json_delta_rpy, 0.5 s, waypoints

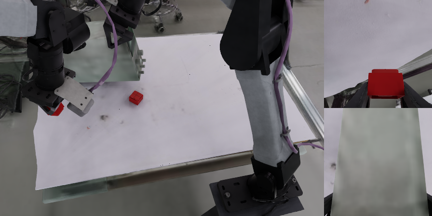R 412 -23 183, 11 36 -93, 95 -32 -1, 81. L 272 145 91, -2 18 -98, -88 47 10, 30. Camera -80 8 569, 53 -21 -82, -21 -97 11

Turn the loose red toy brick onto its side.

{"right": {"rotation": {"roll": 0.2, "pitch": 0.0, "yaw": 0.4}, "grip": 0.69}, "left": {"position": {"x": -30.3, "y": -33.8, "z": 6.3}, "rotation": {"roll": -38.8, "pitch": 20.8, "yaw": 0.2}, "grip": 0.15}}
